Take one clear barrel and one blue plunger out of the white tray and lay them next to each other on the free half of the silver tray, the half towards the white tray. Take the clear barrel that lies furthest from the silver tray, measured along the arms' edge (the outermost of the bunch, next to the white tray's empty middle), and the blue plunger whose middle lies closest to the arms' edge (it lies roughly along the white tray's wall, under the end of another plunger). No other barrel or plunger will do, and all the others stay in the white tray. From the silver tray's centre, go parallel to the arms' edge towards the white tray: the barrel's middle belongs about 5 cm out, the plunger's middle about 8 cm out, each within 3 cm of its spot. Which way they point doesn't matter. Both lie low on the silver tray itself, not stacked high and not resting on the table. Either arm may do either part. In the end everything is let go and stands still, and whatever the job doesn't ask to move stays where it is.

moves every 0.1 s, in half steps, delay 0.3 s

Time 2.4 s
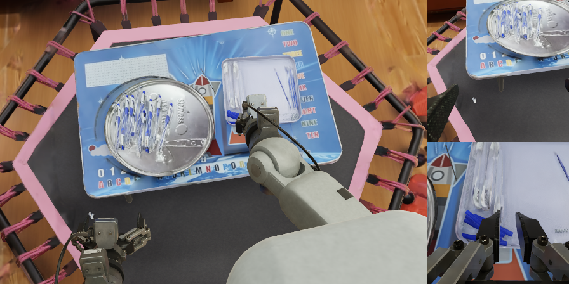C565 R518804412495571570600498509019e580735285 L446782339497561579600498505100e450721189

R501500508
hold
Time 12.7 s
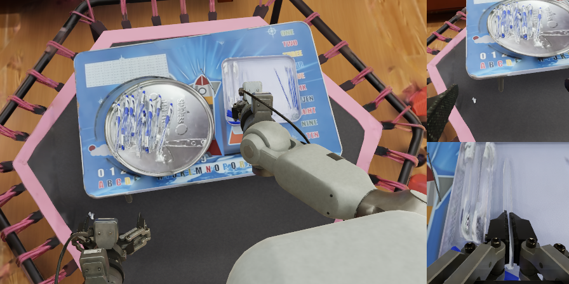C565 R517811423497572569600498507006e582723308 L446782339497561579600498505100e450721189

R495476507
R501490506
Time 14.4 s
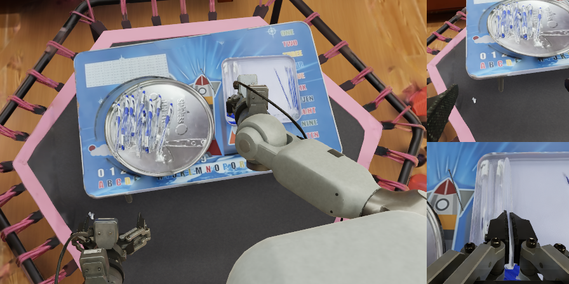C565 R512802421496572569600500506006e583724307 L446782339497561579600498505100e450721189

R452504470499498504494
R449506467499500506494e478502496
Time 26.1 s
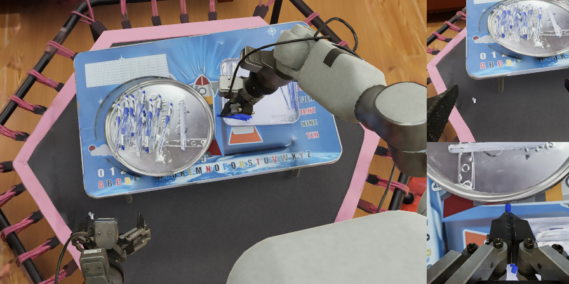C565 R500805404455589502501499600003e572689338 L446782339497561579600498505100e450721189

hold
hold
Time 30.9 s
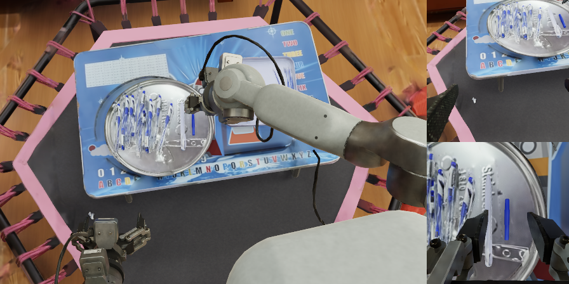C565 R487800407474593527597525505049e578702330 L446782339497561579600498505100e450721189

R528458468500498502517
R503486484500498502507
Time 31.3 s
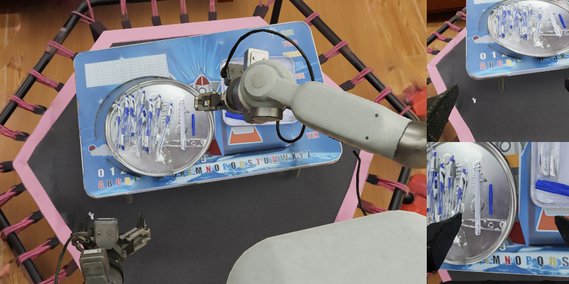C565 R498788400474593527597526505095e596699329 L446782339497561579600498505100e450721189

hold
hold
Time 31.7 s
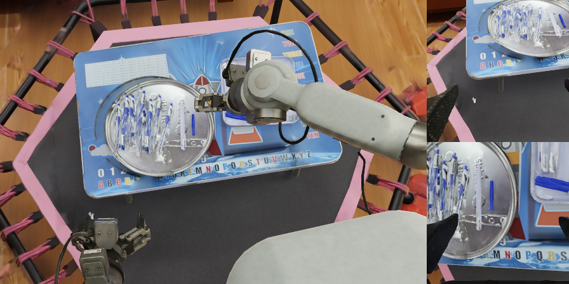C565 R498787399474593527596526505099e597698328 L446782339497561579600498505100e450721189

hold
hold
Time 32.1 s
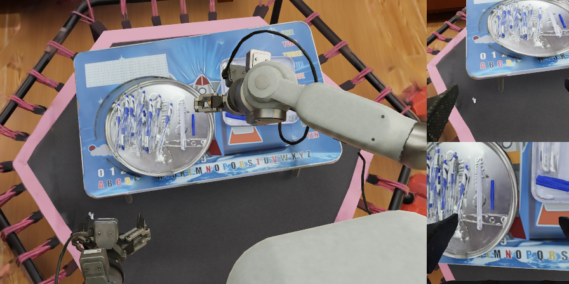C565 R498787399473593527596526505099e597699328 L446782339497561579600498505100e450721189

hold
hold
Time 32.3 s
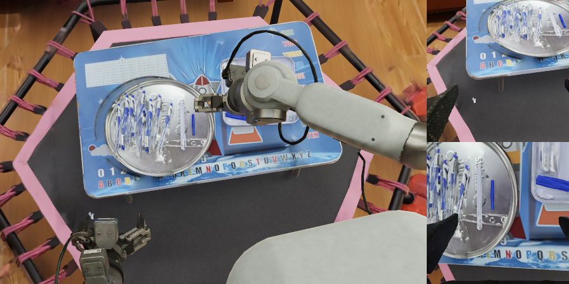C565 R498787399473593527596526505099e597699328 L446782339497561579600498505100e450721189

hold
hold
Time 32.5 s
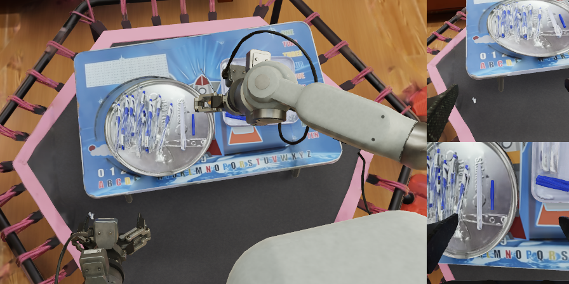C565 R498787399473593527596526505099e597699328 L446782339497561579600498505100e450721189

hold
hold
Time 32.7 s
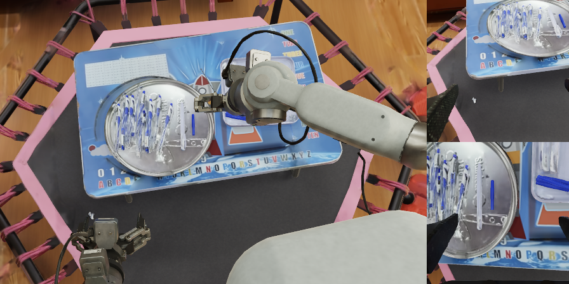C565 R498787399473593527596526505099e597699328 L446782339497561579600498505100e450721189

done
